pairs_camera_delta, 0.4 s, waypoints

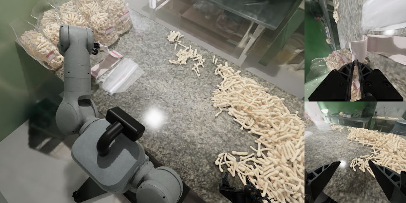R 347 307 743, 24 -39 89, 95 26 -15, 82. L -342 -360 1167, 34 -33 88, -39 80 45, 9. Camera 1025, -1 -48 -88

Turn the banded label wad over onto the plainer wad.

L: position x=-58 y=+105 z=+41 rotation rx=-4.7 ry=-3.1 rz=+1.7 grip=-9
